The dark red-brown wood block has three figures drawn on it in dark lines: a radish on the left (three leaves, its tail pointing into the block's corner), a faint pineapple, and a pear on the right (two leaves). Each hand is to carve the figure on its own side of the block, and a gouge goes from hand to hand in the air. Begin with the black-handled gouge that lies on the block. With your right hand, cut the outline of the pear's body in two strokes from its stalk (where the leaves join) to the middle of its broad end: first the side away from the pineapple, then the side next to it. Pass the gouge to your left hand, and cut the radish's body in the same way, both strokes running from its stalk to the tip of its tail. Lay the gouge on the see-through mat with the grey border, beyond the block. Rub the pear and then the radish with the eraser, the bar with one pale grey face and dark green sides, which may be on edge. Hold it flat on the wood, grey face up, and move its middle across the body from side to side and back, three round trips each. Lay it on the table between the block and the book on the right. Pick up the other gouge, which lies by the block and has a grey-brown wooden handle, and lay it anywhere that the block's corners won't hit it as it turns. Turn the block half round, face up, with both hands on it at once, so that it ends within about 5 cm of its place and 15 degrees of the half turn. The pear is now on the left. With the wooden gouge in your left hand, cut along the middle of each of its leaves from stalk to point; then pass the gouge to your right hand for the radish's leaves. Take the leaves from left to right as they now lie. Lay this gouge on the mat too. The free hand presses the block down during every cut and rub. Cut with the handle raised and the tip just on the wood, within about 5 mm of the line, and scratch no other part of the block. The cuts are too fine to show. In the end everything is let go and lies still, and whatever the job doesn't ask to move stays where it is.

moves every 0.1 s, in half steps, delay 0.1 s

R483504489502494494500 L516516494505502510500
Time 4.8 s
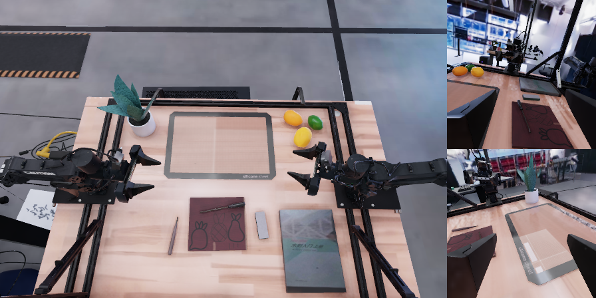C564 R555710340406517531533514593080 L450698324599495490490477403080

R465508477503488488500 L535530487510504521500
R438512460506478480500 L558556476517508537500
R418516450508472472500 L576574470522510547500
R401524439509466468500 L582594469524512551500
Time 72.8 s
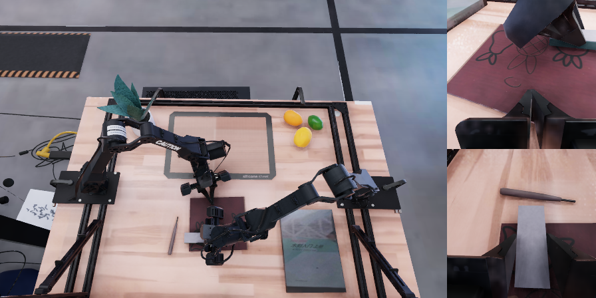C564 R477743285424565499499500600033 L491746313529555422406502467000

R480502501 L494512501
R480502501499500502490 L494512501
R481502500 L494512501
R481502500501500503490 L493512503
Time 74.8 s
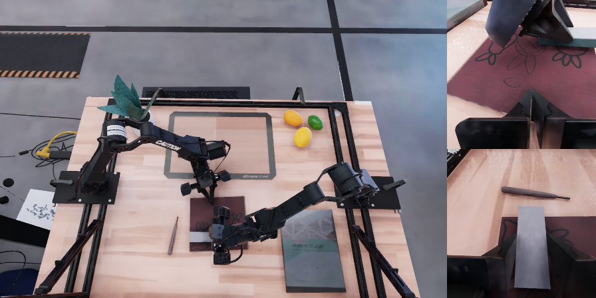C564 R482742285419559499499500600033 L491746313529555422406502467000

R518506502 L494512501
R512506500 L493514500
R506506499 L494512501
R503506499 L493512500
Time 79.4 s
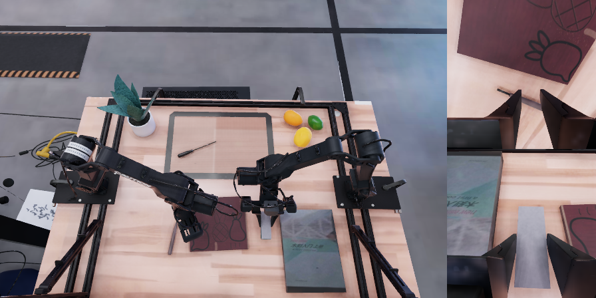C564 R534739293499571430400499500033 L468736295502598481546483413022

R501528498 L472502470531430492506
R501518498 L473500468530430491500
R502512501 L471502467529430492506
R502512501 L473502468529430492500
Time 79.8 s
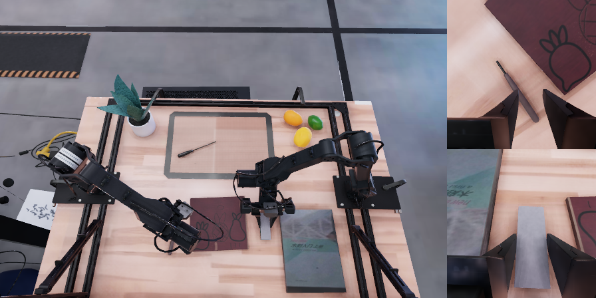C564 R534744293499571430400499500033 L462736289510599508581496442028

R502508501 L474502474526438493500
R503506499 L478500479523446493500
L484502485517462496500
L489500488511476498500
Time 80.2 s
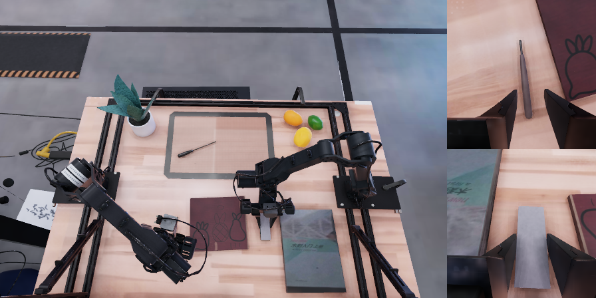C564 R534745293499571430400499500033 L457736283507595530598499479031

L496500495506490499500
hold
hold
hold
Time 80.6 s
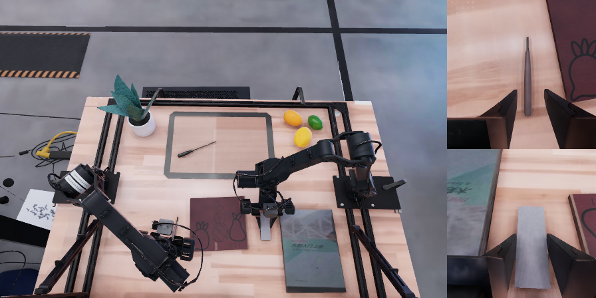C564 R535745293500571430400499500033 L456737282506594534599499486031

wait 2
R500500500498500499514 L501518503
R500500500500500500510 L500534507
R500498500500500500509 L497544508
L498544506
R501480503 L497534505
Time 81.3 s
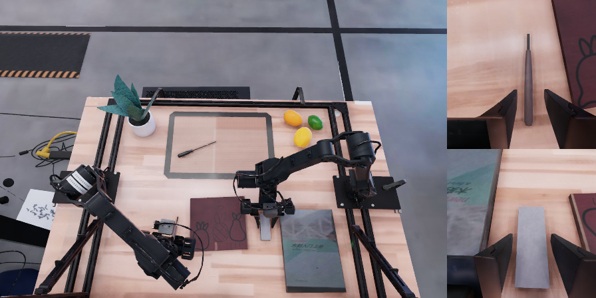C564 R535745293500571429400500500042 L456743283506594534599499486031

R500460507 L499520502
R492444516507506497500 L499512502
R485442526512514496500 L499514502
R469466544530532491500 L499514502
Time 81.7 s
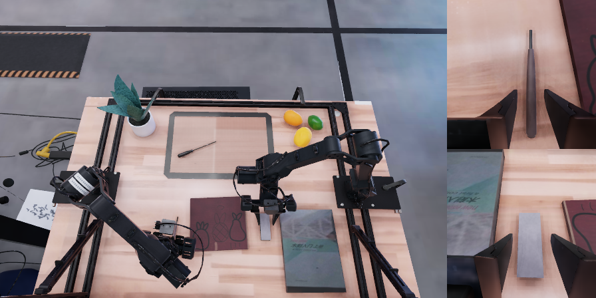C564 R534737295499573431400501502042 L455747284506594534599499486031

R458496558543548485500 L499514502
R451508566550554482500 L500508500500500500469
R451508569548554481500 L499504502502500501469
R451504566547552483500 L500500500500500500481
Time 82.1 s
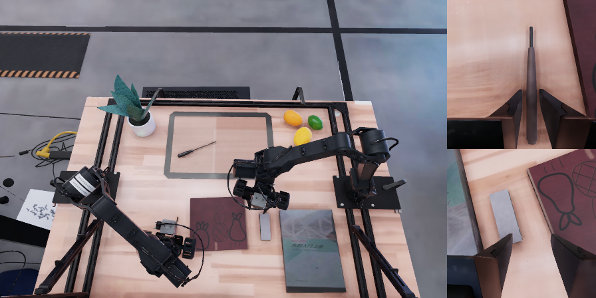C564 R526736307490590457406506535042 L455749284506594534599499486016

R453506565548552481500 L500502500500500500489
R462510552539544484500 L499502502500500500489
R470516543531534489500 L499500502500500500489
R484526521516518494500
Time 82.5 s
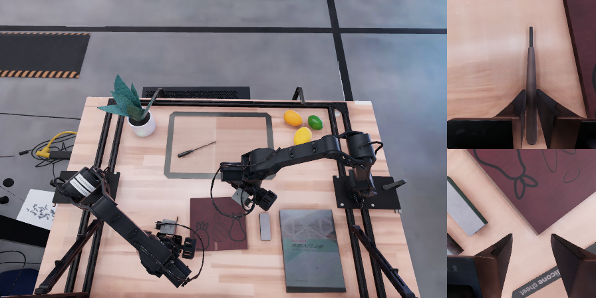C564 R518738319492599488423502564042 L455749284506594534599499486012

R495530508507506497500
R498520499
R498506499
hold
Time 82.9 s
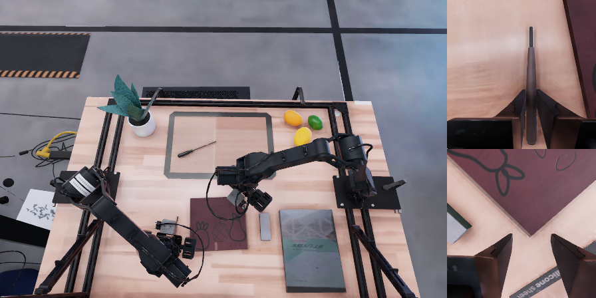C564 R516743321494600494426500568042 L455749284506594534599499486012

hold
L500478500
L498458499
L499442497499510502490
L502438494496522502490
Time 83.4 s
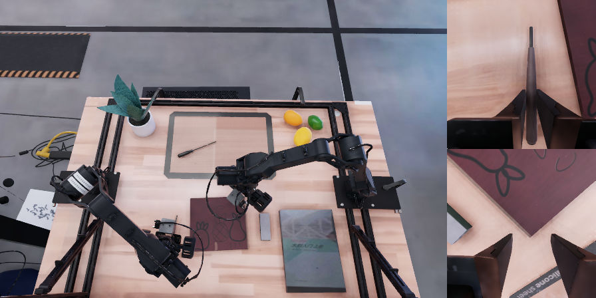C564 R516743320494600494426500568042 L455744284506594534599499485012

L499460487492546505490
L497484482492566505490
L497496479491576506490
L499496480491574506490
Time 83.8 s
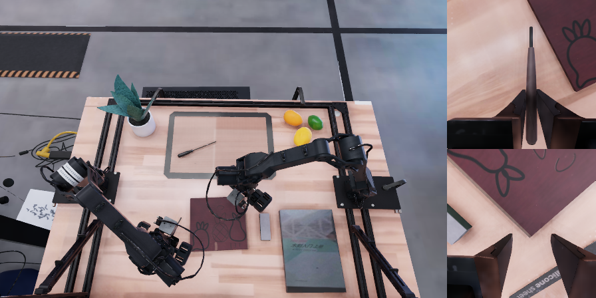C564 R516743320494600494426500568042 L455738283512596527588502453012

L499494483490574505490
L497496482492574505490
L497496479494574501490
L496498481497574498490
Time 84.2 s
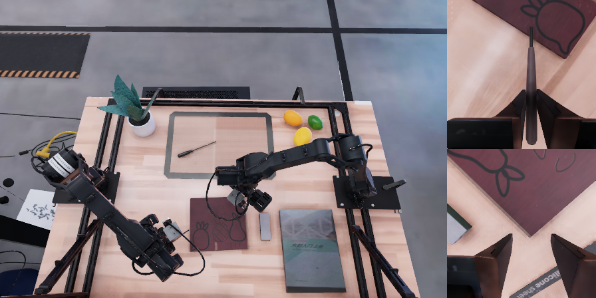C564 R516743320494600494426500568042 L455737279518598512553501415012

L499498480497574493490
L497500482499574490490
L497500482500574488490
L499498480500574486490
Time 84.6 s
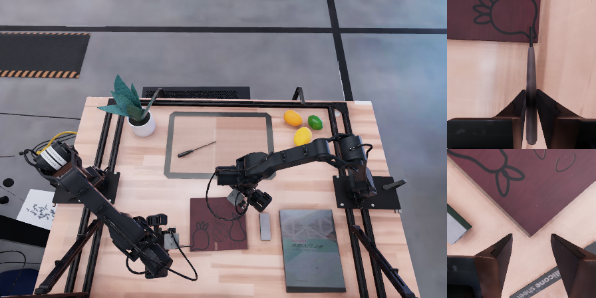C564 R516743320494600494426500568042 L455737276524597498504497400012

L499498480500574486490
L496500481500574486490
L498510485499558490490
L499518487500544493490
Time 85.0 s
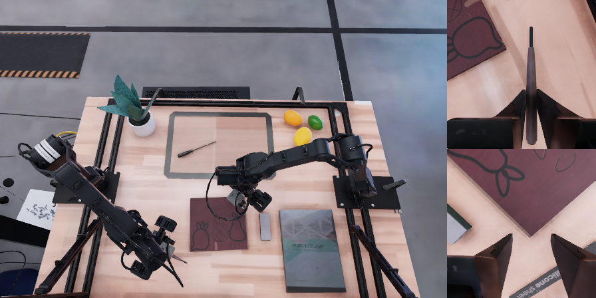C564 R516743320494600494426500568042 L455738272528595484455498411012

L500536493500522496490
L502550497499508497490
L501542498
L501526498
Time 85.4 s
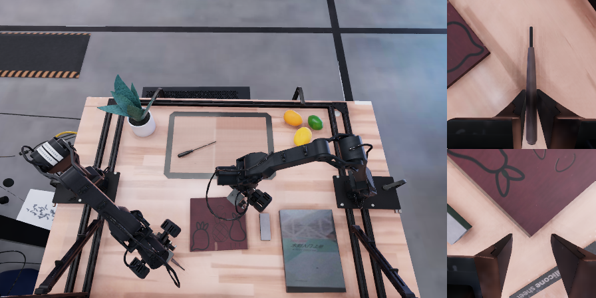C564 R516742320494600494426500568042 L454745271527594479442499419012

L501516498
L501512498
L501506498
hold
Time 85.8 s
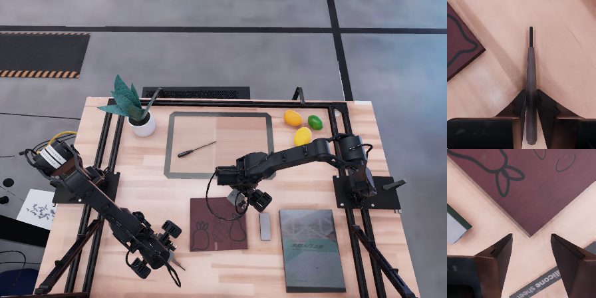C564 R516742320494600494426500568042 L454749271527594479442499419012

hold
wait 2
L500498500500500500519
L500500500500500500519
L502498501500500500516
